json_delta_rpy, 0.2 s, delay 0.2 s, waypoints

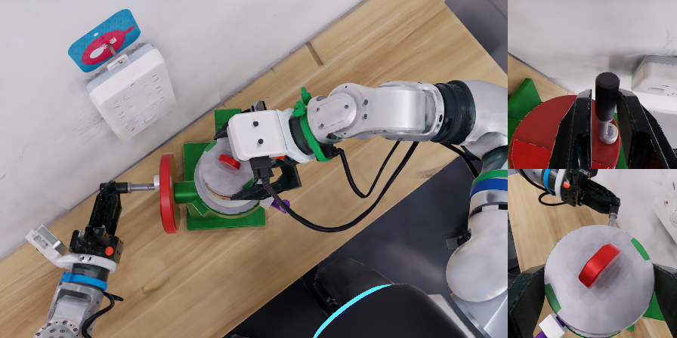R 281 -21 268, 29 75 -60, 93 -37 -1, 71. L 371 122 152, 68 -72 -15, 13 -9 99, 15. Camera 127 59 1050, 17 -12 -98, -60 -80 0

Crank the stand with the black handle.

{"right": {"position": {"x": -0.2, "y": -0.5, "z": -0.5}, "rotation": {"roll": 0.4, "pitch": -0.6, "yaw": 0.0}, "grip": 0.74}, "left": {"position": {"x": 4.3, "y": 0.5, "z": 7.1}, "rotation": {"roll": -0.8, "pitch": -0.9, "yaw": 1.0}, "grip": 0.00}}
